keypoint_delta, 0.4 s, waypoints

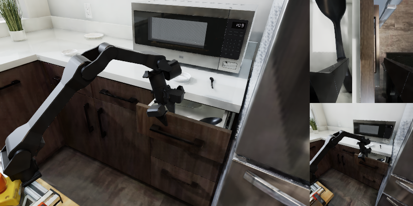R 68 460 613, 32 93 -20, -46 -4 -89, 67. Camera 391, 1 53 85, 100 -2 0

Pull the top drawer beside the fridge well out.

R499500500483498466519501536
